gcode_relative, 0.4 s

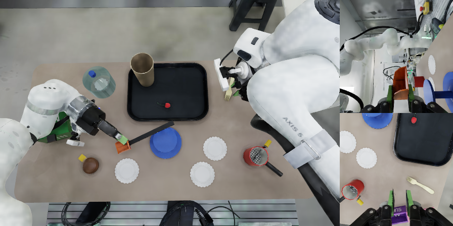R 541 -217 276, 0 14 -99, 98 20 3, 25. L 400 142 163, -59 -81 0, 0 0 -100, 26. Camera 314 -17 875, 25 1 -97, -1 -100 -1

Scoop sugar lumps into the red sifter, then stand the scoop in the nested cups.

T1 G91 G1 X-40.9 Y88.9 Z-3.0 A2.2 B1.1 C3.5 S24.5
T2 G91 G1 X0.0 Y0.0 Z0.0 A0.0 B0.0 C0.0 S0.3
